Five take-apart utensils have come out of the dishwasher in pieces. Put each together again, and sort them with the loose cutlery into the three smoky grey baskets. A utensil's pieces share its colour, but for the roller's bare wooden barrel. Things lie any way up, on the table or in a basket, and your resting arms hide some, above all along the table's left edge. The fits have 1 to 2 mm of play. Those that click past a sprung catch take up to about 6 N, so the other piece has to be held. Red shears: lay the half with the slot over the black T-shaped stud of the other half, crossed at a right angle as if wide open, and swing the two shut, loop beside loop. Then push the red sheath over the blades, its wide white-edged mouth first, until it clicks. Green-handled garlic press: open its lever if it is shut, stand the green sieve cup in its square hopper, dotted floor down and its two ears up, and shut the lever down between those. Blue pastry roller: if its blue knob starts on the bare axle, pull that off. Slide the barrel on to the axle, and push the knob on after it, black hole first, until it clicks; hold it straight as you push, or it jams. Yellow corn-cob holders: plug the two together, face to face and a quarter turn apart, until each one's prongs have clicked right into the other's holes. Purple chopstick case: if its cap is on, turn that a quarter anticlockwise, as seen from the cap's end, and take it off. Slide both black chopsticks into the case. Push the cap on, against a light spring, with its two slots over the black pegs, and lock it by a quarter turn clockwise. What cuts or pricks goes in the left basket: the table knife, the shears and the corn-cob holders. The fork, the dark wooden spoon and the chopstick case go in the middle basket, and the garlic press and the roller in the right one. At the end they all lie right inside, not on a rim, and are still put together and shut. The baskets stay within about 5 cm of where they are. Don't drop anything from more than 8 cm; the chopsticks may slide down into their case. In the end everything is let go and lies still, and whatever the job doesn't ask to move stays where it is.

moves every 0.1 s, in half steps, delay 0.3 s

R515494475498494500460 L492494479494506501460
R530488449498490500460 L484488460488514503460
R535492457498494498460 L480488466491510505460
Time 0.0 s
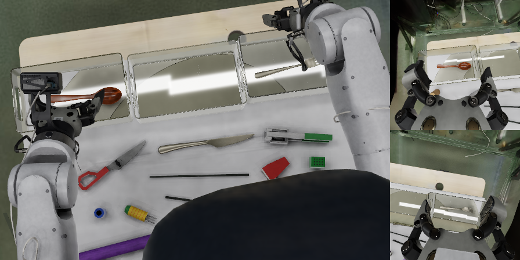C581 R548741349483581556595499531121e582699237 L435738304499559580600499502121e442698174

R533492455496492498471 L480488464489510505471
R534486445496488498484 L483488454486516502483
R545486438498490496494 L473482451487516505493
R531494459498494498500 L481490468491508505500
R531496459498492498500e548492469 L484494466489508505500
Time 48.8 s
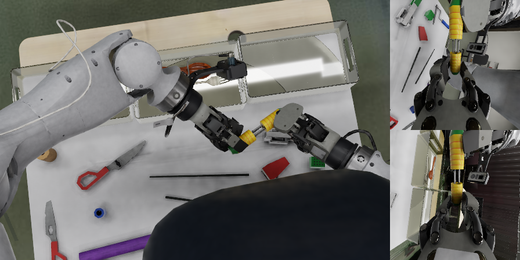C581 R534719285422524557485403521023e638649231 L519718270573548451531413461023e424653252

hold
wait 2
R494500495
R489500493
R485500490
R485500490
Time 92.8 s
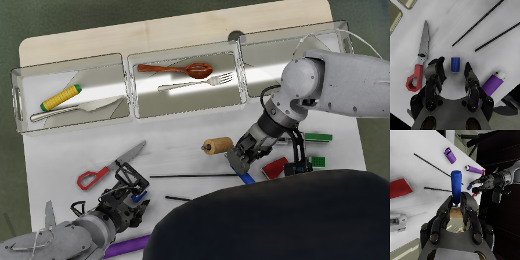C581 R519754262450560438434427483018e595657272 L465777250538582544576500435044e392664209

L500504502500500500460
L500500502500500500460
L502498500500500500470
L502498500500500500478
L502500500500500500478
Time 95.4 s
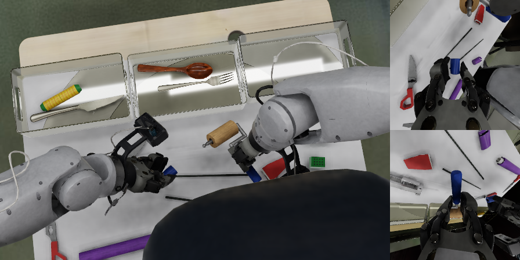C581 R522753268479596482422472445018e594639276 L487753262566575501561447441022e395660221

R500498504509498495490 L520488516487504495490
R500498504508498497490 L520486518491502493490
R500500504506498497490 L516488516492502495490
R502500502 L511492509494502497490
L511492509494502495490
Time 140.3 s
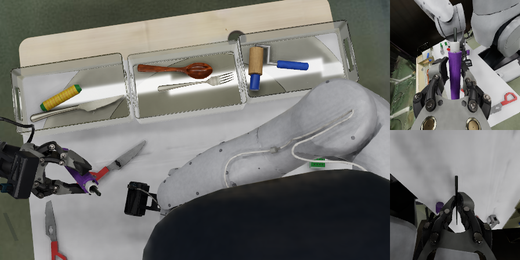C581 R491768248495600502518499598004e552657273 L449714255595527483476524406029e384640212

R494450540506514519497 L504512500490478503490
R494450540506514519497 L506512501490478503490
R492444541506516523497 L508516503490474501490
R492450539506516521497e558496504 L508514501492478501490
R494450540504514519497e558500500 L508514499490478501490
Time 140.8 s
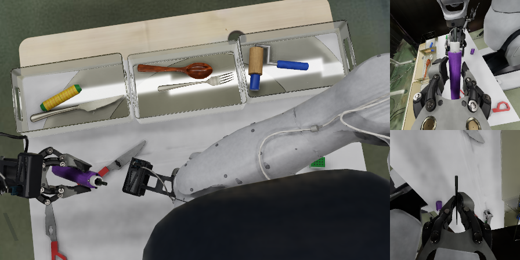C581 R488754257478597508530499595004e565651277 L450717257596529501497515401029e382639205

R492444539504516523497 L510514503490474499490
R492450537504514521497 L508514499490478499490
R494450536502514520497 L510514499490478499490
R489442543503516525497 L512514503490474499490
R494450540504514521497 L510514497490478499490
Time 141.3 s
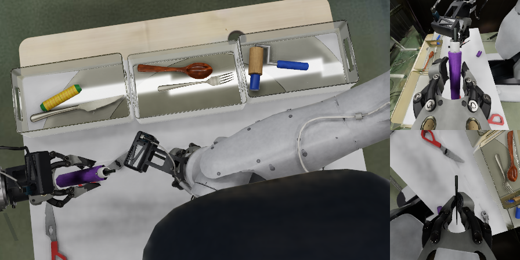C581 R486741266462591515542502591004e579650278 L453721258593530520518507402029e381639200

R494452538502512520497 L510514497490478497490
R492444539501514524497 L512516501490474495490
R494452536502514520497 L512514497490478497490
R494452534500512520497 L512514497490478497490
R492444537499512526497e547518479 L514514503490474495490
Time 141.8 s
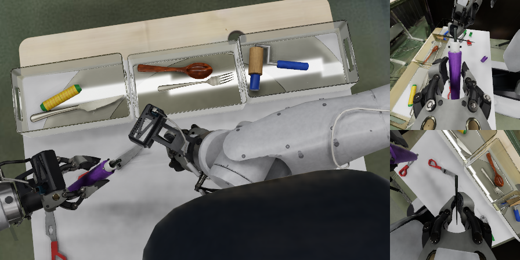C581 R483727276446581523551510585004e590650275 L456724260587531538541499409029e381639197

R494450538500512522497e540518480 L514516498490480495490
R496454536498512522497 L518514498493480493490
R492444539499512526497 L520516502493474493490
R496452538500510522497 L521516496491478493490
R494454534498510522497 L523514496491480491490
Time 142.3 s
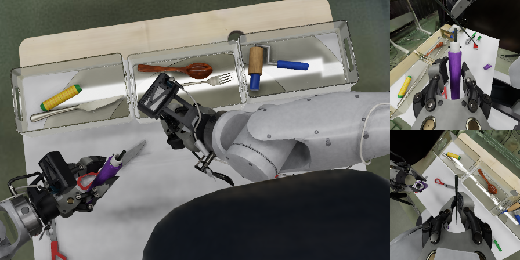C581 R480712286432568529557522579004e600653271 L459728262577531556561490422029e381642197

R492446539497512526497 L522516502493476491490
R494452536498510522497 L522514498495480491490e506528499
R496452538498508522497 L525514497493480491490e508534499
R493446542497508526497 L526516505493474491490
R496454540498510522497e512522485 L528512501495478489490
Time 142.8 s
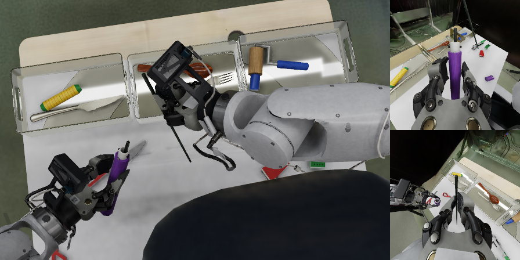C581 R478699294422553534557536574004e606655268 L464732263566530569575481437029e383647198

R496460534498508518497e507522487 L530510501495482489490
R495464526498506518497 L530510503497482492490
R497466528498506516497 L532506503497484494490
R498476520499504512497 L524506501497488494490
R498480516499504508497 L522500500498494496490
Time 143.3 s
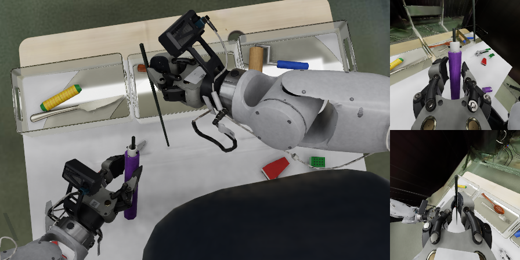C581 R476688302416539538553548570004e608658265 L470735265553529580585474454029e386656200

R499488512499504506497 L520502500500496498490
R499488510499502506497 L520500502
R499490508499502506497 L516500502500498498490
R499490508 L512500503
R499492508500502504497 L514500502500498498490
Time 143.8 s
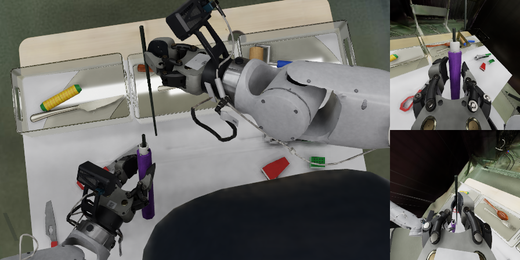C581 R476684305414533539551552568004e608659265 L476735266549528582586471458029e389661202

R499490508 L514500502500496498490
R500494504500500504497 L508500501
R498496502
hold
hold
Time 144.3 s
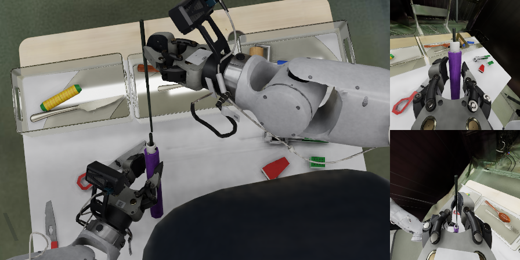C581 R476682307413530540550554568004e608660264 L478735266548527583587470460029e390663203

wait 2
R497496490498500500497
R496496479496500498497
R496496483
R497502488
R499508490
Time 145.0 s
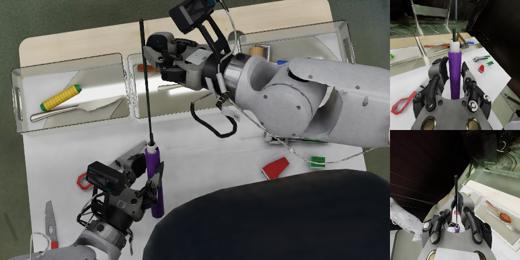C581 R476682305414532540551554567004e608660264 L478735266548527584587470460029e390664203

R499512488
R501514488
R501514488
R501514490
R501512492
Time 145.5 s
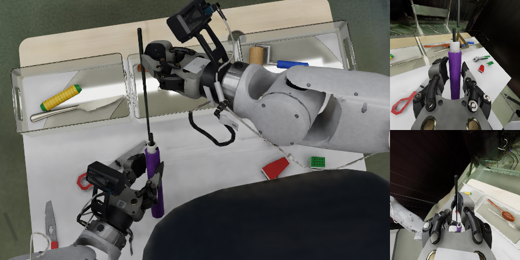C581 R475683302414531539550555567004e608661264 L478735266548527584587470460029e390664203

R500508496
R500504498
hold
hold
R502508504
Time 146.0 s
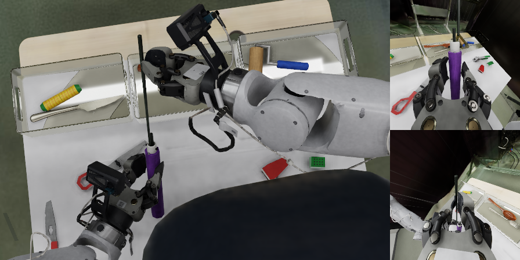C581 R475685301414532539551555567004e608662263 L478735266548527584587470460029e390664203

R501514508502498500497
R502518502
R503518494
R501514490
R499512490
R501512490
R501514488
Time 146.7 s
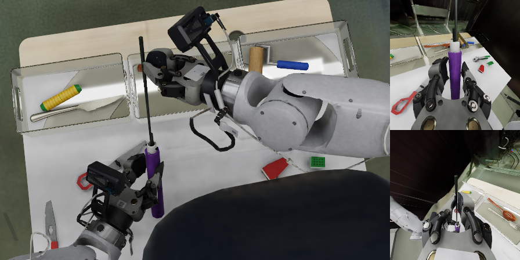C581 R475688301413531539550554568004e608663263 L478735266548527584587470460029e390664203

R501510492
R500506496
hold
hold
hold
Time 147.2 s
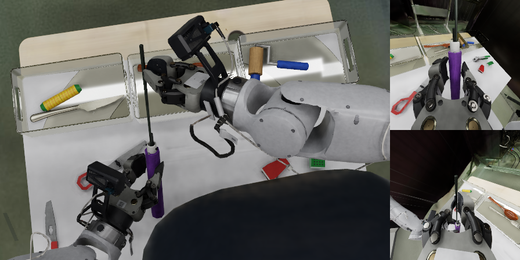C581 R475690299413531539550554568004e608664262 L478735266548527584587470460029e390664203

hold
R500518486
R501536472
R500548462
R500546462
R500546462
R500544462
R499528476
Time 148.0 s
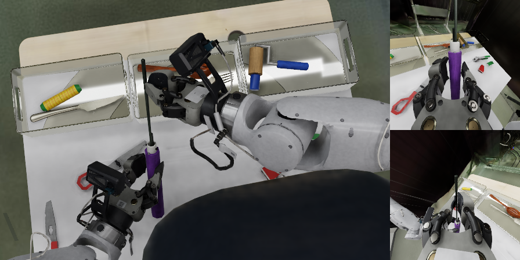C581 R475698294413531540550554568004e608667260 L478735266548527584587470460029e390664203

R498524480
R498524480
R498528478
R500518486
R499514488e499514490
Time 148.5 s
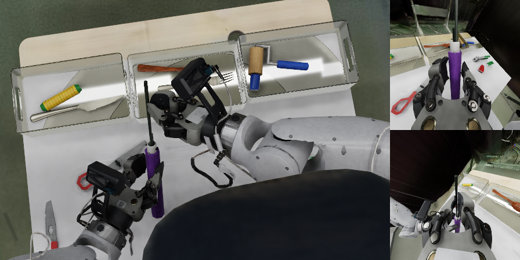C581 R475706287413531539550554568004e608671258 L478735266548527584587470460029e390664203

R499514488e499514490
R499514488
R497510490
R497512490
R499514490
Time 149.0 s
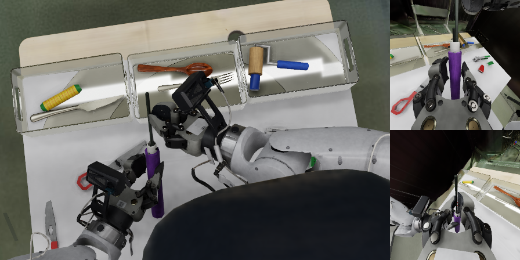C581 R475709284413531539550554568004e608673256 L478735266548527584587470460029e390664203

R499510490
R498504496
hold
hold
hold
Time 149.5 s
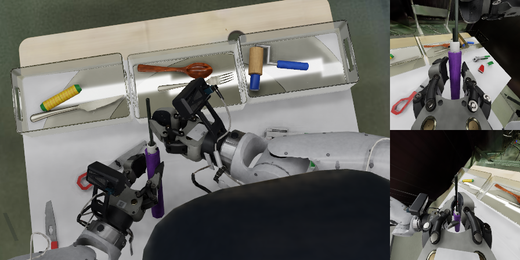C581 R475711282413531539550554568004e608674255 L478735266548527584587470460029e390664203

R498500498498500500515
R498500498498500500515
R500500500498500500511
hold
hold
hold
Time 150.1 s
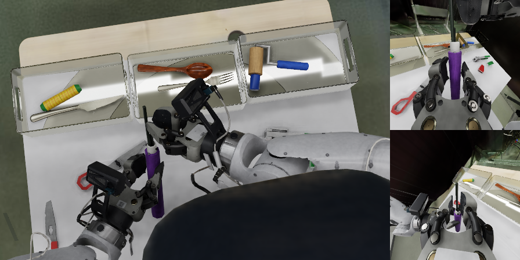C581 R475712282414532539550555567018e608674255 L478735266548527584587470460029e390664203

hold
hold
hold
R525490489
R551480477
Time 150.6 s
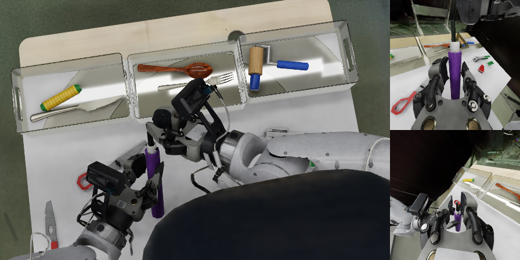C581 R475712282414532539550555567018e609674255 L478735266548527584587470460029e390664203

R553488480488506499532
R544498485476514497532
R527500491472516497520
R517502494468518499500
R510504497466518498500
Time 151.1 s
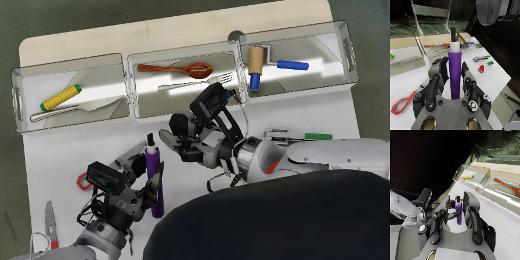C581 R484709278416536540554560559046e615671252 L478735266548527584587470460029e390664203

R508504499468518499500
R506502499468518499500
R504504496466518498500e490528483
R504504496468520499500e488530483
R505504492468520501500
